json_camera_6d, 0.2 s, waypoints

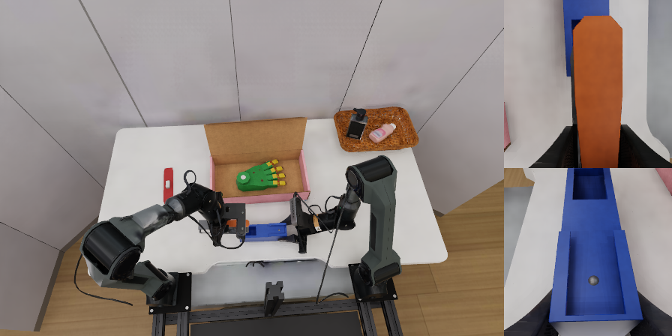R 101 217 1046, -81 30 50, -3 -88 48, 45. L -84 183 967, 21 50 84, 3 86 -51, 31. Camera 1051, -2 -48 -88
{"right": {"position": [0.101, 0.217, 1.046], "rotation": [-0.580, -0.379, -0.721, -0.025, -0.876, 0.481], "gripper": 0.045}, "left": {"position": [-0.084, 0.183, 0.967], "rotation": [0.977, -0.131, -0.171, 0.025, 0.859, -0.512], "gripper": 0.031}}

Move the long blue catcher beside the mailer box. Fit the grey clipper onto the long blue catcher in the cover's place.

{"right": {"position": [0.101, 0.218, 1.046], "rotation": [-0.582, -0.379, -0.719, -0.029, -0.874, 0.485], "gripper": 0.000}, "left": {"position": [-0.056, 0.182, 0.976], "rotation": [0.971, -0.161, -0.176, 0.055, 0.869, -0.491], "gripper": 0.000}}
